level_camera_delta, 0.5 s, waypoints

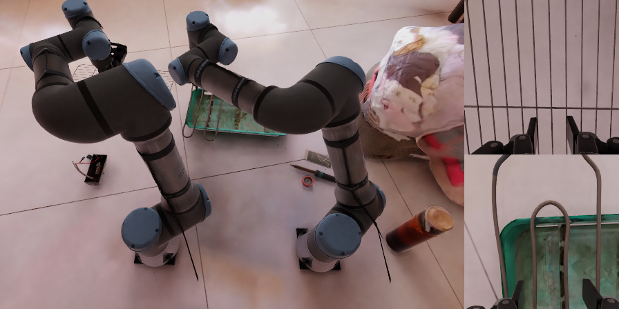R -103 845 790, 0 100 0, 99 0 -13, 61. L -453 793 764, 0 100 0, -9 0 -100, 32. Camera 985, 1 87 49, 100 -1 0

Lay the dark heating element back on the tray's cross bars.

R500569501500500500499 L500500500500500500468
